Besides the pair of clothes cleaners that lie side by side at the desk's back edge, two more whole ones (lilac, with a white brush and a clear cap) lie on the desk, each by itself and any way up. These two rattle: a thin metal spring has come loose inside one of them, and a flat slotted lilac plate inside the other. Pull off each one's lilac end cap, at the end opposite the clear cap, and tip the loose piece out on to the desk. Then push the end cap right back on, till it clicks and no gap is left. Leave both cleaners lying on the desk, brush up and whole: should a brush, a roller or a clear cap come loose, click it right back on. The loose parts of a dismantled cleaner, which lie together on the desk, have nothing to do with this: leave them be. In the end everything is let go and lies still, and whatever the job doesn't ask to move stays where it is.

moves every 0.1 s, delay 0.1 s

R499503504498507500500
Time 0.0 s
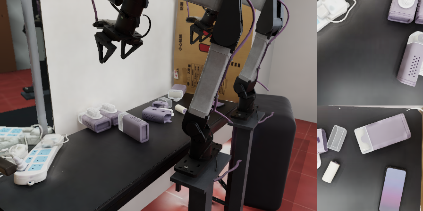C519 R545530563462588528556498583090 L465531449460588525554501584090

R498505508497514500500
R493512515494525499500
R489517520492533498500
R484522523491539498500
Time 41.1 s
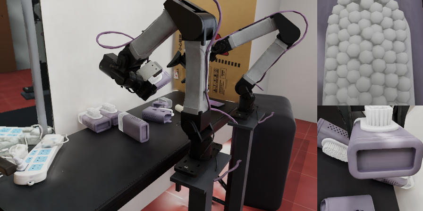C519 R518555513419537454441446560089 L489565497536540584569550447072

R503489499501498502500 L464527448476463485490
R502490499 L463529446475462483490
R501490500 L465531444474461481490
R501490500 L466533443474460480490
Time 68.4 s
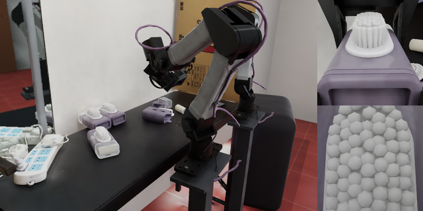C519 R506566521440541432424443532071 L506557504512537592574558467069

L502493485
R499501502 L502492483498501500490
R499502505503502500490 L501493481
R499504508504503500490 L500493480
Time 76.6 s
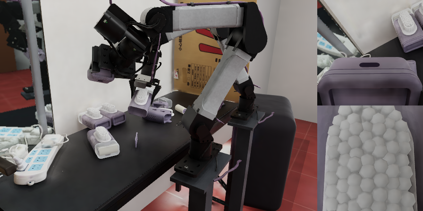C519 R485581497474592469404478515071 L459538438441552562581532550069

R503473501465493524490 L505503518496508502490
R506471505472493524490 L509506530494513503490
R508468509479494524490 L517509545492521504490
R510468512484494523490 L522511552491524505490
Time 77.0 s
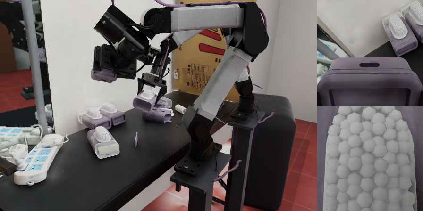C519 R490581503463576447407471523072 L462539447450553569586534537069

R512469514487494522490 L528512554490526507490
R513470515488494522490 L531513553490526508490
R516472515488494522490 L536512549490526509490
R517473515488495521490 L538512546491526510490
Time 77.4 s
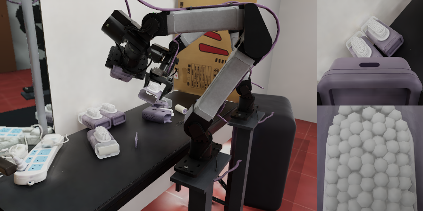C519 R495577512453565440412460526072 L476544468475556579591541500069

R518474515489495521490 L542512542492526510490
R518473515489495521490 L544512539493526511490
R518474515490495521490 L545511536494524511490
R518474514490495520490 L545510533495523512490
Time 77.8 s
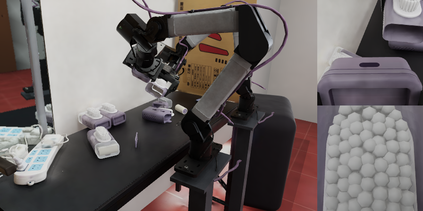C519 R501575521445554437418451530071 L493548482497559580583547469069

R517475508491496517490 L536509530497517510490
R516475501492497513490 L526508529498512509490
R514474492493497510490 L512508526499505506490
R512473487494497508490 L503508525499500504490
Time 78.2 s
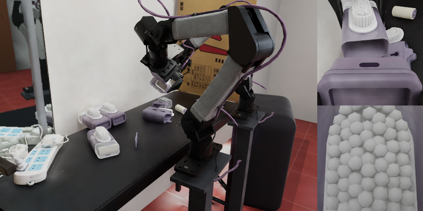C519 R504572525440548436422445532071 L505550491508561579572552453069

R510476487495497507490 L497509519498498501490
R509479487495497506490 L497508514498497501490
R507484488495497505490 L496505508499497501490
R507487489495497504490 L497502504499497501490
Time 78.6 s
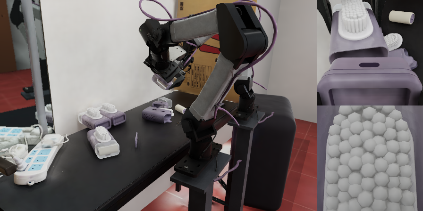C519 R505569524439547436423444531071 L505553495509561578571551452069

R506488490495498504490 L496502502499497501490
R506488491495498504490 L496502502499497501490
R505488491495498505490 L496502502499497501490
R505487492495498505490 L497502502499497501490
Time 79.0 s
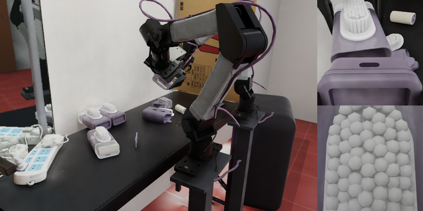C519 R506568523440546435423444531071 L505553495507561579572552453069

R504488493496498504490 L497502501
R501491495497498503490 L498502501
R500495497497499502490 L498501500
hold
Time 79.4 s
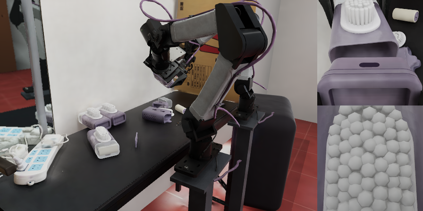C519 R506566521439542432425443532071 L504553495505562578572552454069

hold
hold
hold
R500502501
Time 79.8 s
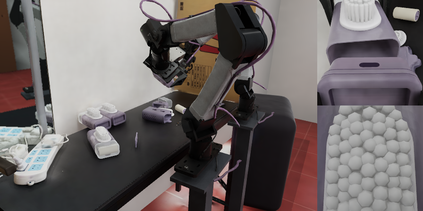C519 R506565521439541432425443533071 L504553495505562578572552454069

R500502501
hold
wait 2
L502501505
L503503510
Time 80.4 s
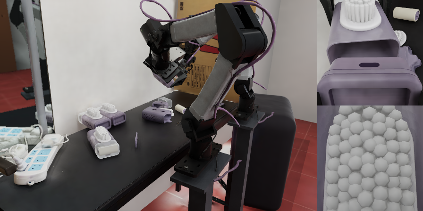C519 R506565521439541432425443532071 L505553496506562578572551454069

L502503511
L499502509
L497501506
L498500505
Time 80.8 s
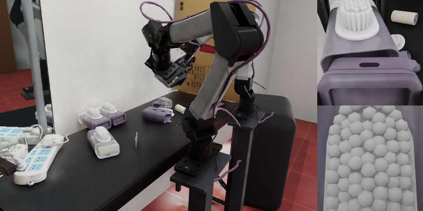C519 R506565521439541432425443532072 L505554498507562578572551453069

L500497505
L501495504
L500493504
L497490504
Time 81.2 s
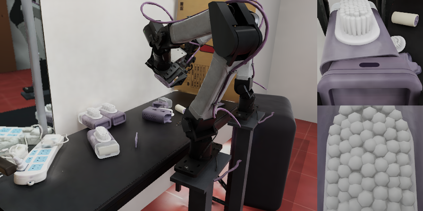C519 R506565521439541432425443532072 L506555499507563578572551453069

L493488505
L491485506
L491485505
L492486504
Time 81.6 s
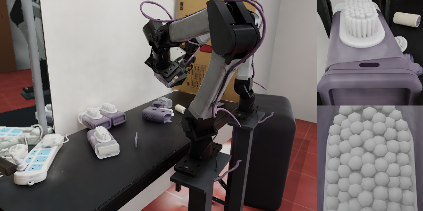C519 R506565521439541432425442532072 L505554501507563577572550453069

L495487504
L497488506503501501490
L499488507503501502490
L500488508503501502490
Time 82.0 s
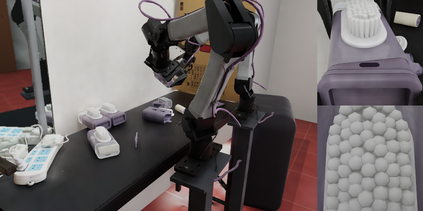C519 R506565521439541432425442532072 L505554501507564576573549452069

L502488508504500502490
L503488508504500502490
L503490508509501501490
L503492507514502500490
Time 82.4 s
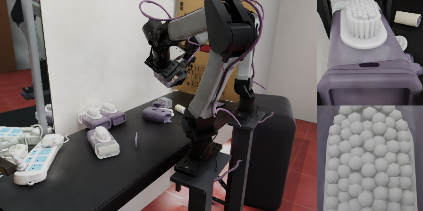C519 R506565522439541433425442532072 L505554502506564576573549453069

L503494506519503499490
L503493505521505497490
R500498498 L503492505522506496490
R499497498 L503492505522506496490
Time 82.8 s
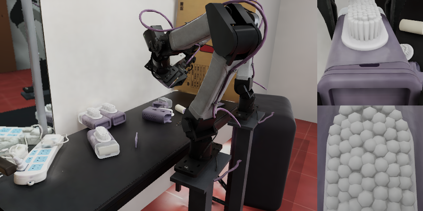C519 R506566522439542433425443532072 L505557502509552585574554459069

R499497498 L503494505519506497490
R499497498 L502494506516505497490
R499497499 L502497507512505498490
R499497499 L501500508510506498490
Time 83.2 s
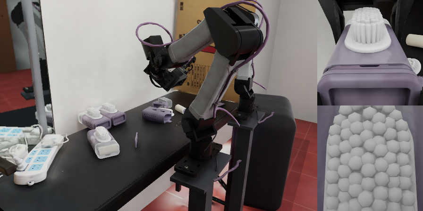C519 R506567522439543433425443532072 L505558504513537592574558466069

R499497499 L501502508508505498490
R500496498 L501504507506505498490
R501496496 L502504506504504498490
R501495494498498501490 L502505506503504498490
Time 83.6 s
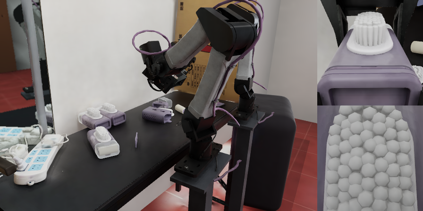C519 R506567524438544435425442533072 L504559505516532593574559467069

R501494493498497501490 L502507505503504498490
R501495493498497501490 L501508505502503498490
R501494494497498501490 L501506504502502499490
R501492493496497502490 L502504503
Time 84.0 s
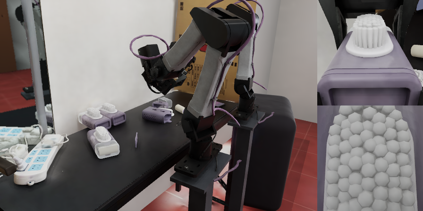C519 R506568524438546437425442532072 L504560507519529594574559467069

R501492492496497502490 L502503502
R501491492495497502490 L502502501
R501491492495497502490 L502503502
R501491491495497502490 L502503502
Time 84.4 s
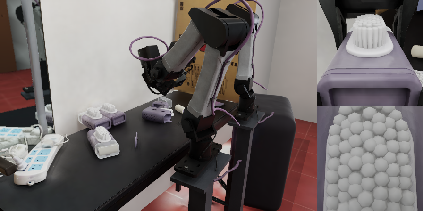C519 R506568524438546437425442532071 L504560507518529594574559467069

R501492492495497502490 L502502501
R501492492495497502490 L502502501
R502492492495497502490 L502502501
R502492492495497502490 L502503501
R501492492495497501490 L502502502
R501492492495497502490 L502503501
R501492492495497502490 L502503501
R502492492495497501490 L502504500497500499490
R502492492495497501490 L502506498495499499490
R501492492495497502490 L503502495493497499514
R501492492495497502490 L503499492492496500509
R500492494496498502490 L503496492492496501518
R498503511504504499490 L501491493494496503509
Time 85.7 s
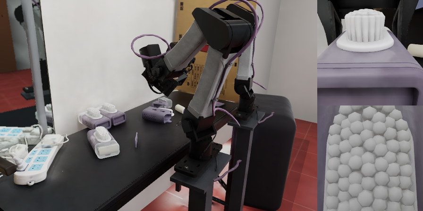C519 R507563516443534425424444532071 L506560505517534593575557466085

R496510518509507498490 L502490492496498503508
R495512519511507498490 L502491490498500502500
R496513517511506497490 L500490481498501501500
R497514515510506496490 L500490473497502499500
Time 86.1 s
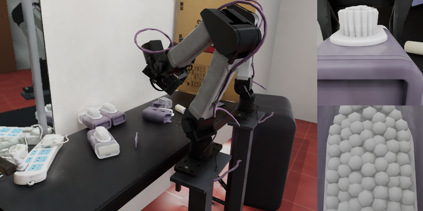C519 R507563518442534426424444533071 L506559502515536592575557466090

R497516510511505493490 L492487467496498496500
R498516502510503491490 L487484466495495494500
R499519489512500486490 L471481469493486490500
R500522479512497482490 L460480471491480487500
